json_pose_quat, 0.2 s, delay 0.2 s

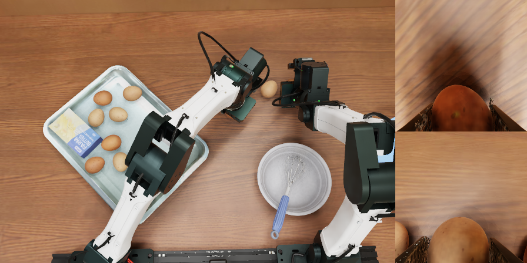R 464 -240 24, 66 1 -76, 2 -100 0, 44. L 402 -69 23, 14 -11 -98, -62 -78 0, 44. Camera 27 33 898, 34 0 -94, -3 -100 -1
{"right": {"position": [0.464, -0.240, 0.024], "rotation": [0.004, -0.937, -0.007, -0.350], "gripper": 0.044}, "left": {"position": [0.402, -0.069, 0.023], "rotation": [0.027, 0.940, -0.329, 0.082], "gripper": 0.044}}

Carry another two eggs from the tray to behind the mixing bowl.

{"right": {"position": [0.463, -0.241, 0.025], "rotation": [0.005, -0.937, -0.010, -0.350], "gripper": 0.059}, "left": {"position": [0.401, -0.069, 0.024], "rotation": [0.028, 0.940, -0.329, 0.079], "gripper": 0.059}}
